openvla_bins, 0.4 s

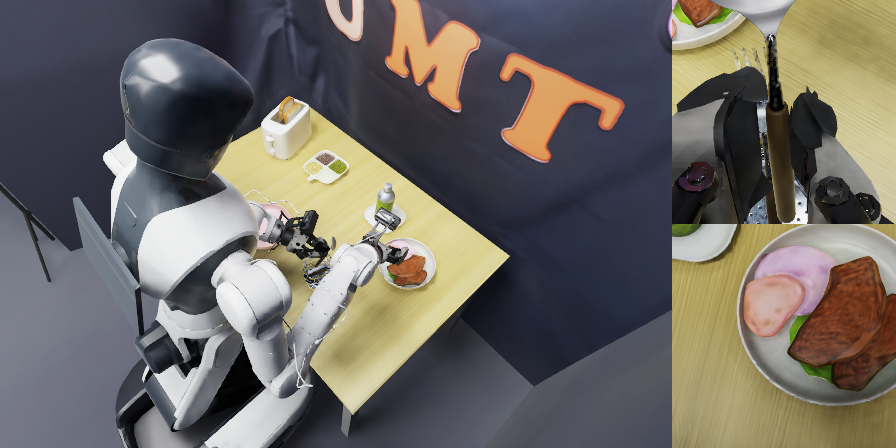R 162 58 1234, 49 -21 85, 80 51 -33, 120. L -37 88 1234, 89 40 21, -22 79 -57, 9. Camera 1256, 0 -58 -81

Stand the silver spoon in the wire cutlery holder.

128 128 128 128 128 128 255 121 154 165 128 128 128 0
